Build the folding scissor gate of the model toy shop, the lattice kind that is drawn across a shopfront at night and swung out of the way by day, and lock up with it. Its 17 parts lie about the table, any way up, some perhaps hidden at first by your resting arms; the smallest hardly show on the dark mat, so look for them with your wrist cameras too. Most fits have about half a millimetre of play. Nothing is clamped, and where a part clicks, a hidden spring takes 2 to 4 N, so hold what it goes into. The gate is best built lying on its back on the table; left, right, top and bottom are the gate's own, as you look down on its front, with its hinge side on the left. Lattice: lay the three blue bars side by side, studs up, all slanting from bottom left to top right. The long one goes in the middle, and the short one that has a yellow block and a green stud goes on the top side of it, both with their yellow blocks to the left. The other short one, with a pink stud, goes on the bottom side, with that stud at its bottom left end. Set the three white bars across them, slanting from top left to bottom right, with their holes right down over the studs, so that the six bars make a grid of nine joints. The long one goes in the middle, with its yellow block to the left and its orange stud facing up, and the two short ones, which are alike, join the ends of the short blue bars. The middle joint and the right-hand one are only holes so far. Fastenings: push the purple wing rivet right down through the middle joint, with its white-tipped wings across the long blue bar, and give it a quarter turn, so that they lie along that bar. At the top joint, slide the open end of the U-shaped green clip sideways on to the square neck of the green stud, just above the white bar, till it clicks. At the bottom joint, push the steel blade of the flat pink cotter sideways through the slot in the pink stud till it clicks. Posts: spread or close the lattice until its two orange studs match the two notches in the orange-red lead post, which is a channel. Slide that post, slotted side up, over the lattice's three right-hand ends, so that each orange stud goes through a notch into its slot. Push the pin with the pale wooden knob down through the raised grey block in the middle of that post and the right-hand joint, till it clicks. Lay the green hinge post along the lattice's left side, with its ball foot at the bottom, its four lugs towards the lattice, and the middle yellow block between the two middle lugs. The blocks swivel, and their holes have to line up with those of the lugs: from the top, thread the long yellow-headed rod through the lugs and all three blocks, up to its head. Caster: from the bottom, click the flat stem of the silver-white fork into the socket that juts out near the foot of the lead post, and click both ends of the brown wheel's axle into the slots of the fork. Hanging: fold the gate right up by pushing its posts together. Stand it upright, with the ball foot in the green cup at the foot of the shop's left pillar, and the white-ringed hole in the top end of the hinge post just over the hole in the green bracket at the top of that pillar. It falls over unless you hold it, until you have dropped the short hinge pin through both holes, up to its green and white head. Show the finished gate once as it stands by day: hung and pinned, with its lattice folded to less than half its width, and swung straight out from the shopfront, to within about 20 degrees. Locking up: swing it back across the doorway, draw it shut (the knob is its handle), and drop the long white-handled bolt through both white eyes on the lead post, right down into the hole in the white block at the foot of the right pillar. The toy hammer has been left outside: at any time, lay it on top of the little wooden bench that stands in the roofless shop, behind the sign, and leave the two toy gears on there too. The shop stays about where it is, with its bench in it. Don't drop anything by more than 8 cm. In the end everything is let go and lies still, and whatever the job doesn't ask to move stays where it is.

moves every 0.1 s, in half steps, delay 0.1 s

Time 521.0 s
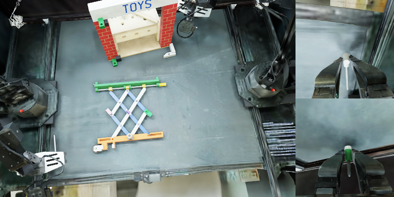C571 R555701418512594531406501533013 L419699252498600497401497484010

R502480483476504515500 L562474490496524500490
R500480482475504513500 L562476490497524499490
R499480476469500514500 L572474487497532499490
R500480487477502512500 L560476489496524497490
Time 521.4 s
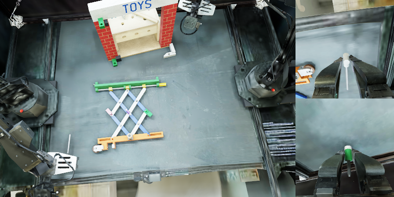C571 R555700412506599512405502532013 L429696252497600497400497505010

R502480486476504515500 L563476492497524499490
R500480478470502516500 L573472489497532499490
R500482487477502512500 L561476491497524499490
R499484485475502513500 L567476494495524498490
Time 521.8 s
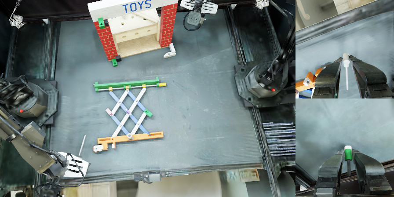C571 R556699406500600495405502532013 L439694253496600498403497522010

R497486477470500516500 L575476492495534498490
R499488485477500512500 L562478493496522497490
R501494484474502511500 L565478495497518499490
R498496479470500511500 L574478495497526499490
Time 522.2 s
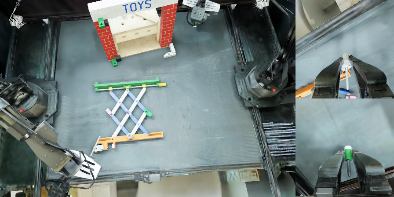C571 R555697401494598480405500531013 L449692253495600498408496539010

R500496482474500511500 L569480498496522497490
R501496484476502510500 L575482501496514497490
R498498483476502510500 L581482500496512497490
R499498480473502509500 L592480504496510497490
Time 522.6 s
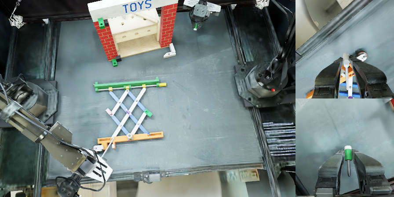C571 R555697396489593465404500530013 L460691254494600499414496551010

R500498491481502507500 L569482502496506497490
R500498491481502510500 L570482504496506497490
R497500486476500510500 L576484503496510497490
R497498481474500511500 L591484506496510497490
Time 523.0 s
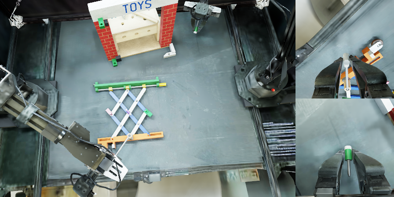C571 R555697391486587452404500529013 L472691255494600499418496556010

R497498490481500507500 L569484507496506497490
R497498490482502509500 L569486507496506497490
R497500486479502511500 L578488507495510496490
R497500481472500512500 L589488510495510496490
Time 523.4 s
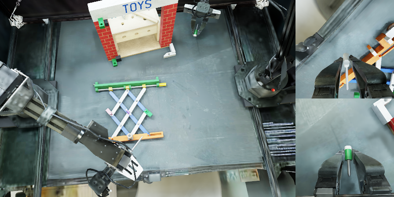C571 R554697387483580442404500528013 L483693257493600499421495561010

R499500489480502508500 L568484510495504496490
R497498490480502508500 L568488510
R497498486478502509500 L575494510
R497500481472500512500 L587500515
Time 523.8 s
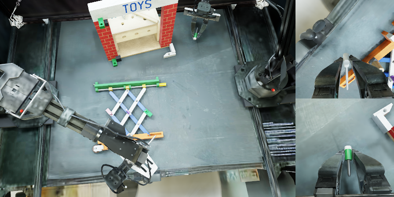C571 R554697383481570432404500527013 L495695259493600499423495564010

R497498490481502510500 L566490513497500495490
R499500489480502508500 L565494516
R496500488478502509500 L567496512497500495490
R498498488479500511500 L568498514497498495490
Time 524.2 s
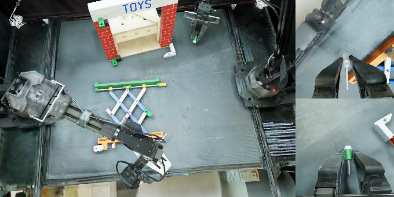C571 R553698379479560423404500526013 L505699261493600499423495564010

R498498492481502510500 L563494517497498495490
R499498498488502506500 L544484511497500495490
R498504501491502505500 L530488505497500495490
R498510501494502505500 L521492501496500493490
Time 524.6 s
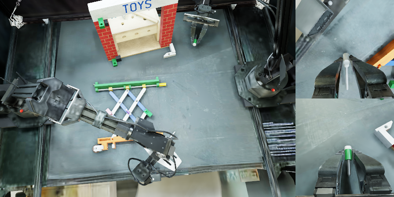C571 R553698376478553418403499526013 L511703264492600499423494563010

R499508503496502505500 L518490500496500493490
R498510505 L516488501496500493490
R499508507 L513490502
R499508507 L511490503
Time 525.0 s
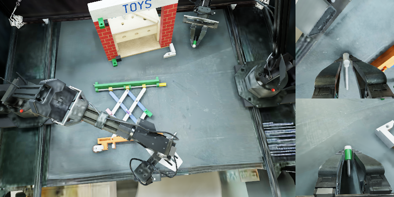C571 R553700376477551417403499526013 L513705263494600499423496563010

R499506507 L508490503
R499506507 L506490503
R499508507 L506494503
R499510507 L506500503
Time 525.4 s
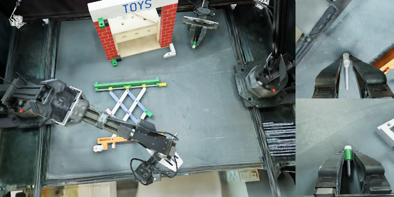C571 R553701376477551417403499526013 L513705263495600499423497564010

R499508507 L506500503
R497506508 L505498504
R499506507 L503500505
R499506507 L503500505
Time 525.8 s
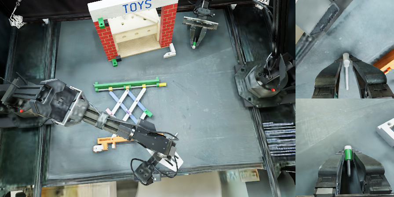C571 R553702376477550417403499526013 L514706263496600498423498564011

R499506507 L501500506
R499506507 L501500506
R499506507 L503500505
R499506507501502502515 L503498505498498501514
R499506507501502502515 L503498505498498501514
R499504507501502502510 L503500505498498501512
R505506504
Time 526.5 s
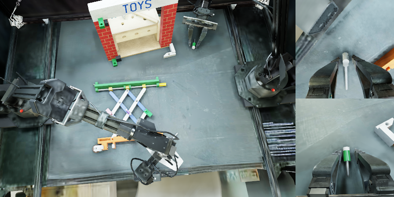C571 R552701376475550417404498527025 L514706264495600498423497563022

R505504504
R505504504
R505504504
R505504504
R505506504
R505506504
R505504504
R505504504
R505504504
R505504504
R505504504
R505504504
R505504504
R505504504
R505504504
R505504504
R505494504 L503488501
R505482504 L503474501
R505474504517498498500 L501452506499496498500
R505468504533498494500 L501430511498492496500
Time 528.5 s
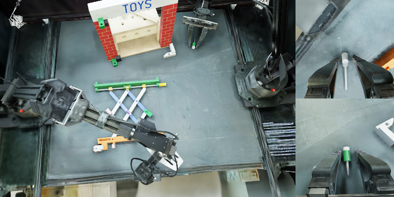C571 R553701377477553418403498526025 L513705264493600499423496563023

R500466500541500492500 L501422524495476494500
R496470493543500491500 L504418538493462490500
R496478493543498491500 L503422548492454489500
R497486495543498491500 L502428551494452488500
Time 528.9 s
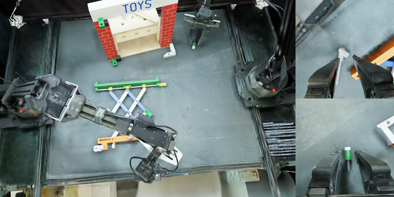C571 R553698377480573434403497525025 L510700269493600497413495548024

R498490496543498491506 L501432549494452488500
R498490496545500490506 L498432548492452489500
R498490496545500490505 L498434548492452489500
R498490496544498493500 L496436549492452489500
